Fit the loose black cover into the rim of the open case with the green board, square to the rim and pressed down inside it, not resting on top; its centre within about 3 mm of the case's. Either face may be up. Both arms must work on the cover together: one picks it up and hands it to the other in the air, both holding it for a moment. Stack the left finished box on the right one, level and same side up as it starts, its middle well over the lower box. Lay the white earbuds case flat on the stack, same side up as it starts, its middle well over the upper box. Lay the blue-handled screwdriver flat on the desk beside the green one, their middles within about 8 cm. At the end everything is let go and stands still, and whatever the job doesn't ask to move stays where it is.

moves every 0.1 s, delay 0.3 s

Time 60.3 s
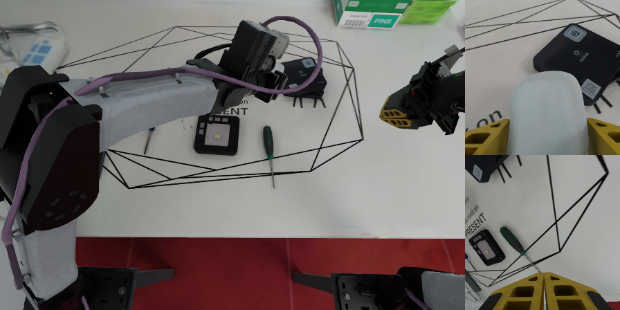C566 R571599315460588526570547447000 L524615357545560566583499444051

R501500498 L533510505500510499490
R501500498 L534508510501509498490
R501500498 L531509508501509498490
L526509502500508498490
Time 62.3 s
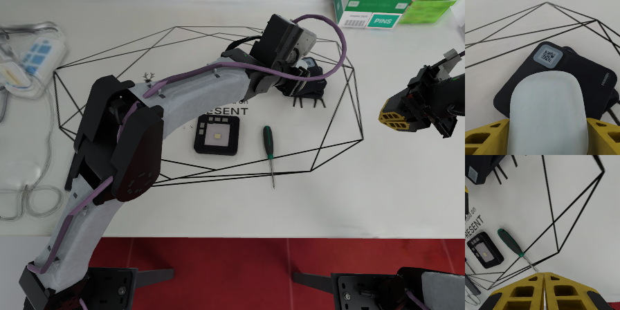C566 R571600315462589526570546445000 L539620364551561560576500435051

R500501503 L513480500504504495490
R500502504 L513480500504504495490
R500502504 L513479500505504495490
R500501503 L512482499504504496490
R500502502 L510488499503504497490
R499502502 L509489499503504497490
R499502502 L508490499502503497490
R500501502 L507492498502503497490
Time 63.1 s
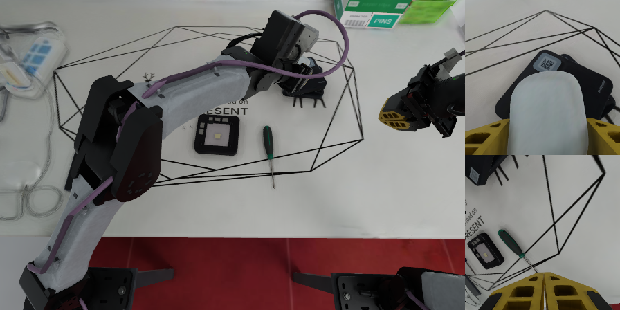C566 R571600315462588527570547446000 L540617365552560561576500435051

R500501502 L507492499502503497490
R500501502 L507492499502503497490
R500501502 L507492499502503497490
R499501502 L507492499502503497490
R500501502 L507492499502503497490
L507492499502502498490
L505493499502502498490
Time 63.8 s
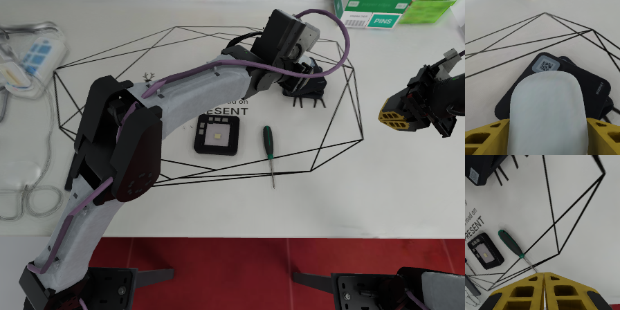C566 R571600315462588527570547446000 L541617365553559561575500434051

L504495500
L503497500
L502497500
L501498500
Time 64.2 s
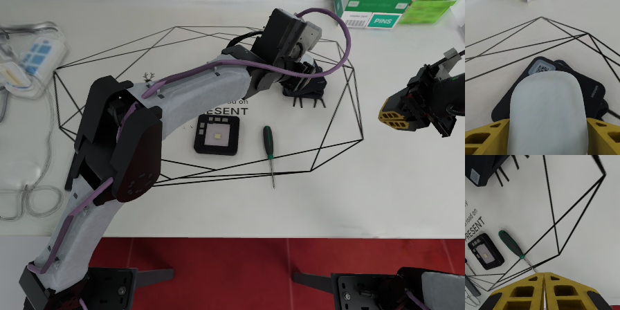C566 R571600315462588527570547446000 L542616364555558560574500433051

L501498500
L501498500
L501498500
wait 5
L506512504499500500490
L510526508498500501490
L513537511497501501490
L513551511495501503490
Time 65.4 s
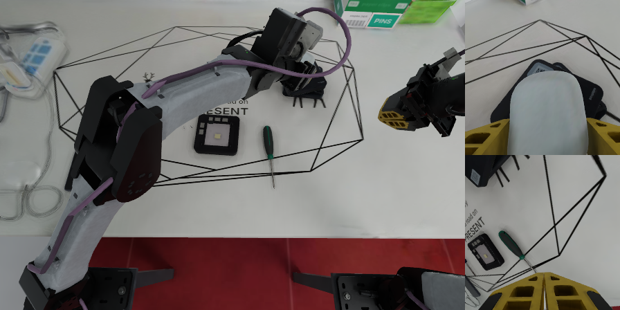C566 R571600316462588528570547446000 L542615364556557561574500433051

L511557509493500505490
L505555505493500505490
L500551500494500505490
L496546496495500504490
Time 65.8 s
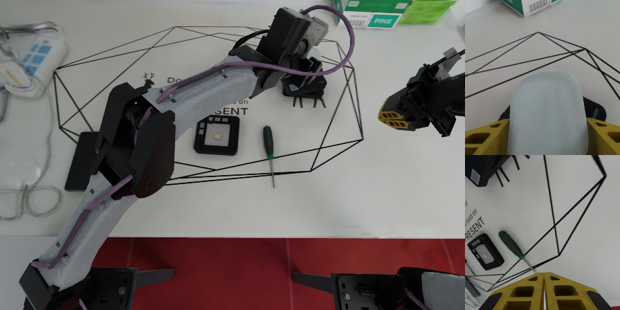C566 R571600316462588528570547446000 L547617369558553562573499432051

L496545497495499504490
L496545497495499504490
L497539497496499503490
L497537497496499503490
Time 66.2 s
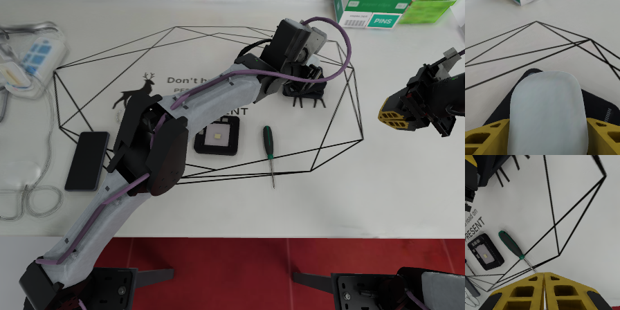C566 R571600316462588528570547446000 L549624370558555561573499432051

L496537497496499503490
L496535497496499503524
L496534497495499504524
L496533496495500504521
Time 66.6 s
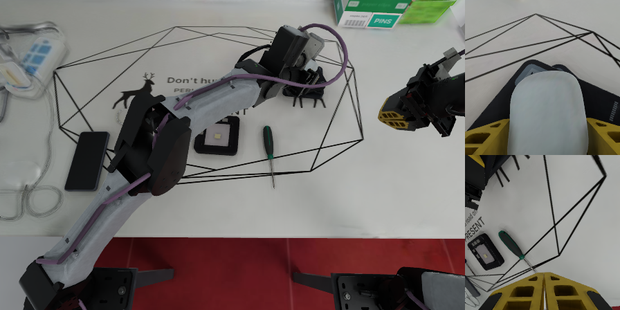C566 R571600316462588528570547446000 L549627370558554561573499432051

L496533496495499504500
L496533496495499504500
L496533496495499504500
L495534496495499504500
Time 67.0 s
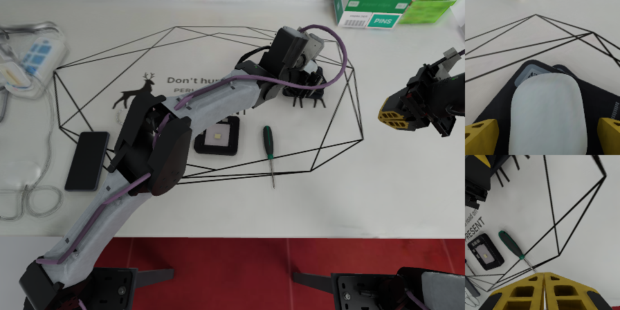C566 R571600316462588528570547446000 L549627370558554561573499432073

L494516495496499503500
L494496494497500502500
L489484492497499502500
L485476488496499503500
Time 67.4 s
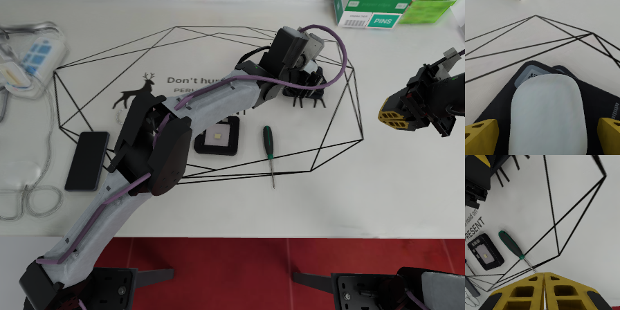C566 R571600316462588528570547446000 L549627370558554561573499432073

L472464487496496503500
L461454489496494502500
L453458489496492502500
L450466490495490503500
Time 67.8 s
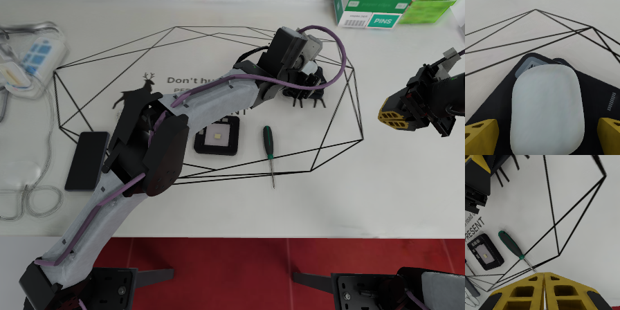C566 R571600316462588527570547446000 L547626368557556560573499432073

L447479492494489504500
L460493495494491504500
L458500493493491505493
L454503491493490505493
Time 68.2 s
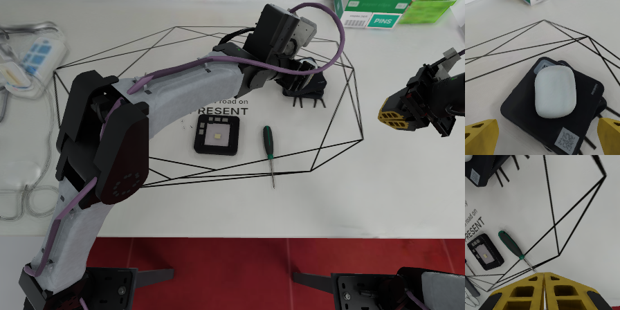C566 R571600316462588527570547446000 L537612363555557561575498434073

L446502488492488506500
L456495493494490504500
L456492494495489503500
L453497492494489504500
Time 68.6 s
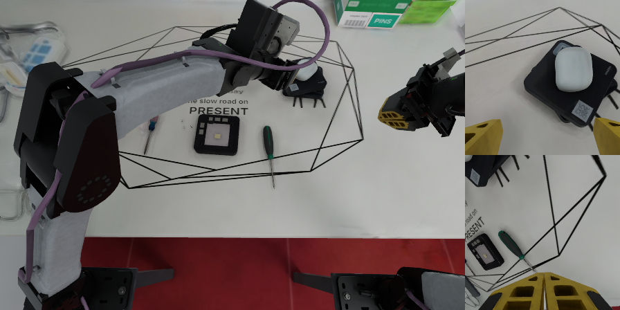C566 R571600316462588527570547446000 L526612361549562561579497439067

L445505487492488505500
L456504491493490504500
L455504491494489504493
L454504489493489504493
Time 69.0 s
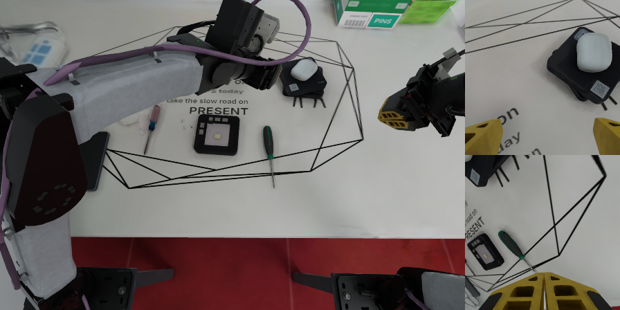C566 R571600316462588527570547446000 L515609358543565562584496446067

L447507485492488505500
L456504490494490505500
L455504490494489505500
L454506487493489505500
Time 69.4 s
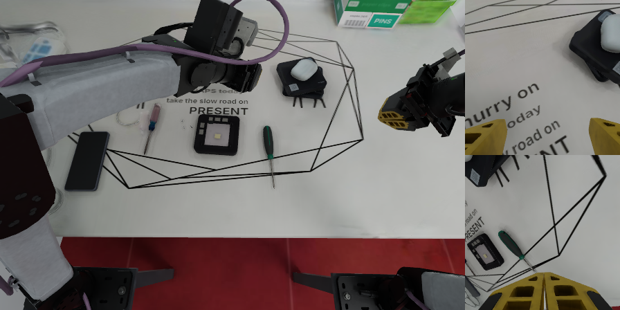C566 R571600316462588527570547446000 L504610356537569562588495452061

L446510482491488505500
L455507486492490505500
L455507486492489505493
L455508484492489505493
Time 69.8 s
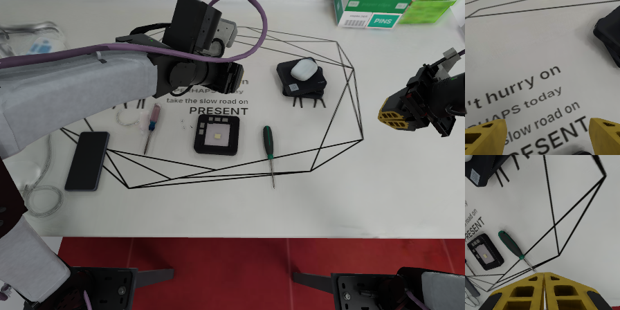C566 R571600316462588527570547446000 L493610354531572562591496459061

L447512479490488505500
L455510483492490505500
L456511483492490505500
L456514481492490505500
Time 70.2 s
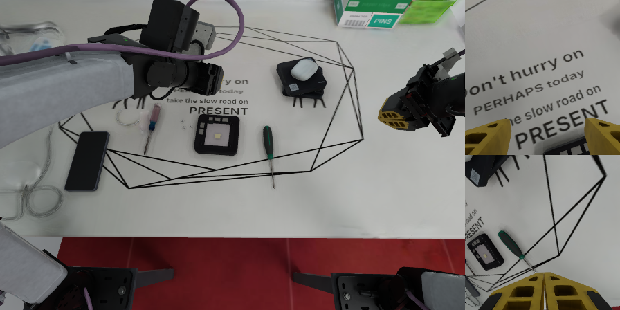C566 R571600316462588527570547446000 L482611351525576560594496467054

L449517477490488505500
L457514481492490504500
L459515482493490504494
L459519482493490503494
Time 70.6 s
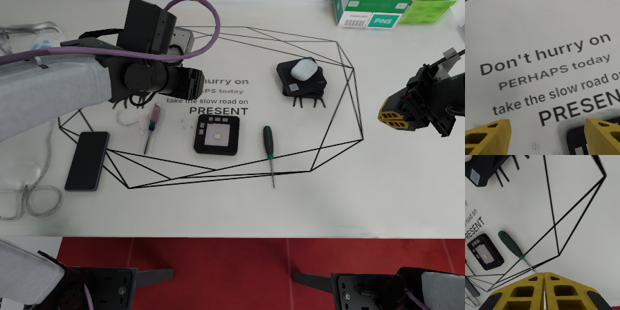C566 R571600316462588527570547446000 L471613348519579558597496474054

L457522482493490503500
L460528484493490503500
L468534486493493503500
L475537486493494503500
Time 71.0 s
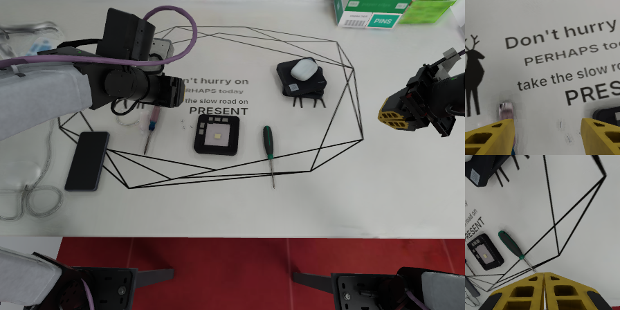C566 R571600316462588527570547446000 L460617344512583555598497482049

L481528490494495502500
L486530492495497502500
L489532492495498502500
L490537490494498502500
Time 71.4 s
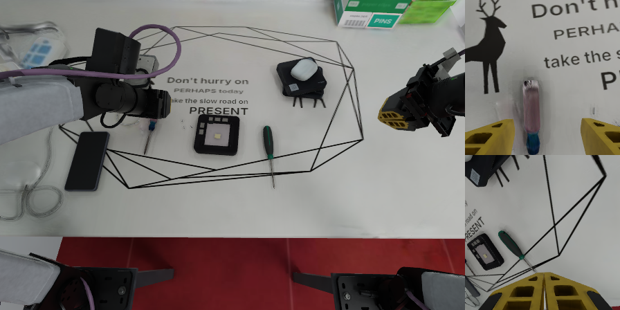C566 R571600316462588527570547446000 L451625341508585552599498489049

L490535490493498503500
L491525492494498502500
L492517493495498502500
L492514492496498502500
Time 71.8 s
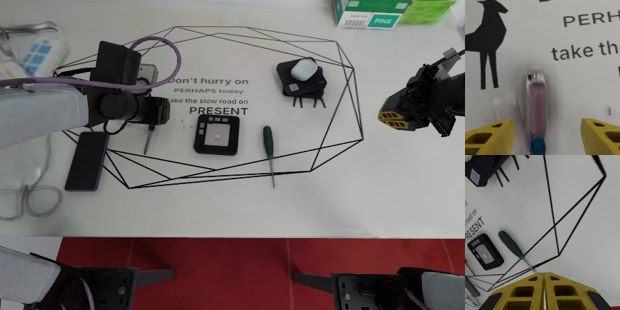C566 R571600316462588527570547446000 L450631340507586551599498490049

L493504490497498502500
L494495489498498503500
L494495488498498503500
L493496489498498503500
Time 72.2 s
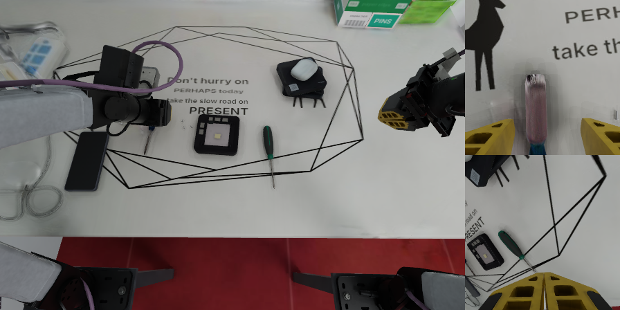C566 R571600316462588527570547446000 L450633341507586551600498490049

L492500489497498503500
L492505488496498503500
L492506488495498503500
L492506488495498503500
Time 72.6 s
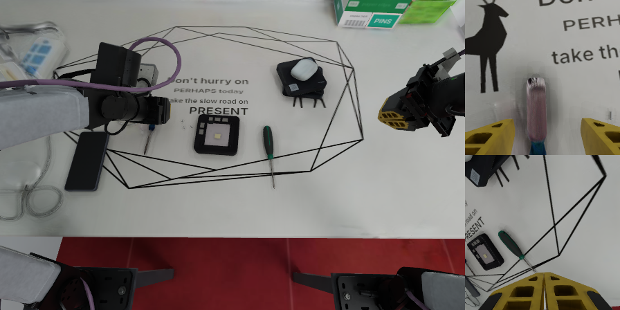C566 R571600316462588527570547446000 L450630341507585553599498490049

L492506488495498503500
L492506488496498503500
L492506489496498503500
L493505490496498503500
L493504491497498503500
L493503491497498503500
L494503492497498502500
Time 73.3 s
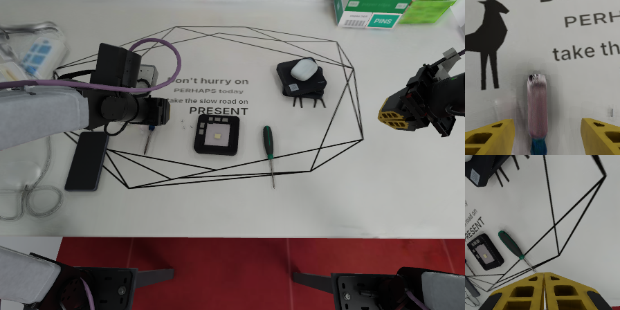C566 R571600316462588527570547446000 L449631340506585552600498490049

L494503492497498502500
L495503492497498502500
L495503492497498502500
L495503493498498502500
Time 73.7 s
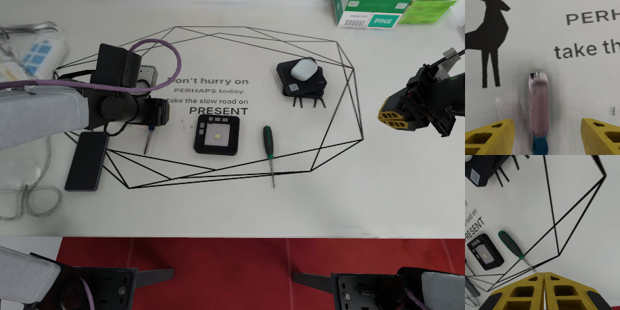C566 R571600316462588527570547446000 L449631340506586552600499491049

L495502493498498502500
L495502493498498502500
L495502493498499502500
L495502493498499502500
L495502493498499502500
L495502493498498502500
L495502493498498502500
L495503493498499502500
L496504493497499501500
L496504493497499501500
L496503494
L497503494
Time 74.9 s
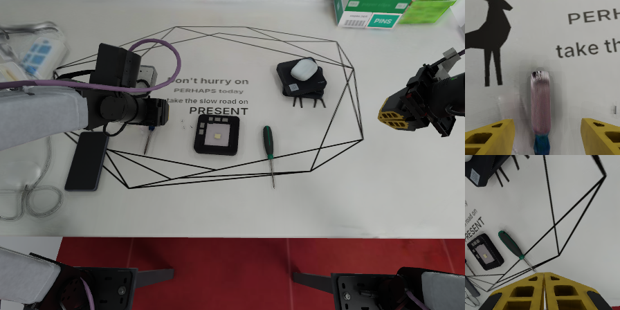C566 R571600316462588527570547446000 L449631340505586551600500491049

L497503495
L497503495
L494514495498498501500
L492525495498497501500
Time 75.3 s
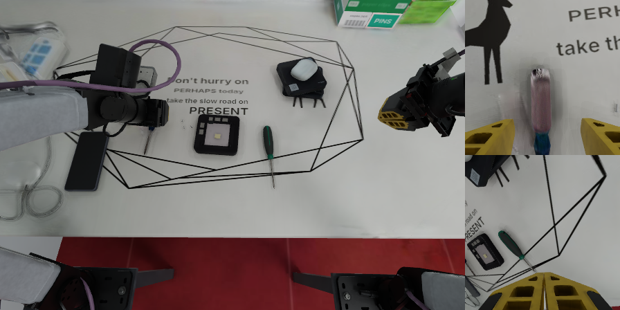C566 R571600316462588527570547446000 L448631339505586551600500491049

L493530497498497501495
L495530502498497501495
L496525505499498501495
L496521504
L496518502
L495519500
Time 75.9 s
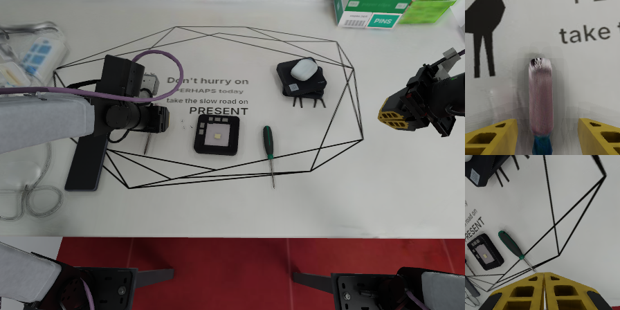C566 R571600316462588527570547446000 L448637338505587550600500491044

L495519499498498501492
L494519497498498501492
L494517497497498501461
L494516495496498501465
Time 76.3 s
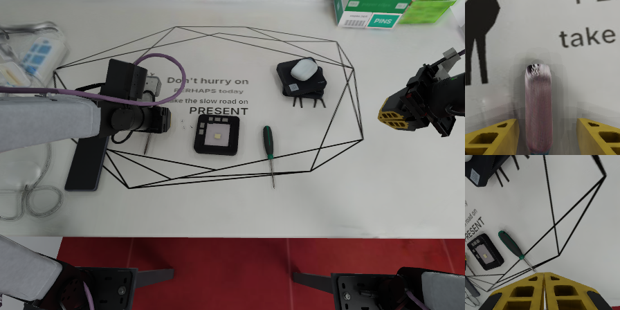C566 R571600316462588527570547446000 L449639340505586551600499491041

L494517493495498501485
L494517493495498501485
L494517493495498501485
L495501496498498501490
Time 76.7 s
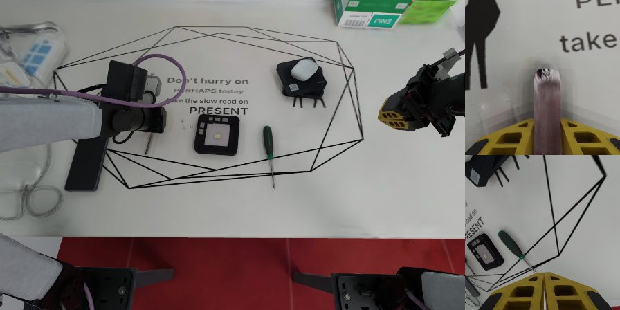C566 R571600316462588527570547446000 L449640341505585553600499491017

L495486499500498500490
L496477499
L496468499
L497457503
L497451505
L497466502500499500490
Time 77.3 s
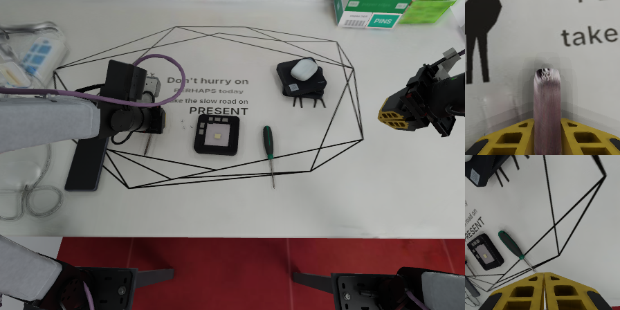C566 R571600316462588527570547446000 L448638339505586551600500492017

L497484499498499501490
L497499496495499502490
L497503496495499502490
L498501500497499501490
